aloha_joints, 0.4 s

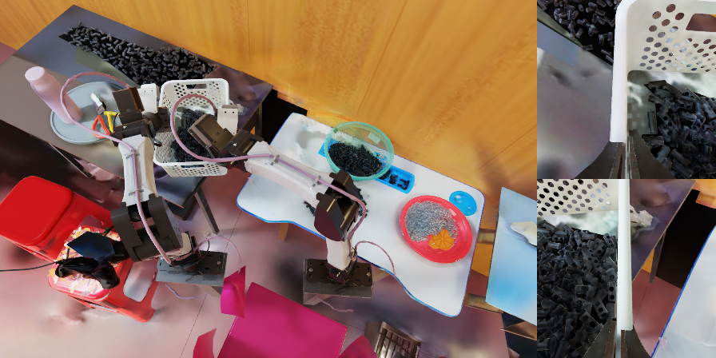R joints 60 107 101 -45 35 43, 323 139 169, 75 16 -64, 13 -99 -10, 3. L joints 23 78 68 -32 16 5, 378 342 168, 77 3 -64, 13 -98 11, 3. Camera -181 -6 891, 46 2 -89, 7 -100 2
[0.409, 1.355, 1.181, -0.553, 0.281, 0.094, 0.03, 1.050, 1.866, 1.754, -0.780, 0.610, 0.742, 0.03]

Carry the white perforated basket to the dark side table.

[0.586, 1.423, 1.230, -0.443, 0.350, 0.160, 0.00, 1.073, 2.063, 2.065, -0.748, 0.584, 0.674, 0.00]
